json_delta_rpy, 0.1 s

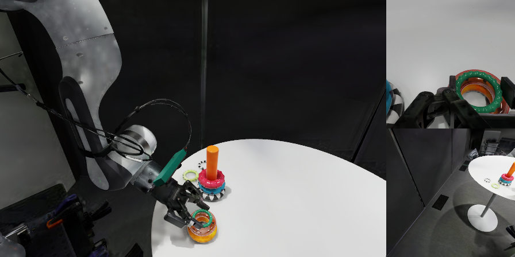R 455 -241 56, 36 -78 -51, -91 -42 0, 59. Camera 186 -484 542, 61 63 -47, 72 -70 -1

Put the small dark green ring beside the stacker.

{"arm": {"position": {"x": 0.1, "y": 0.1, "z": 2.3}, "grip": 0.60}}
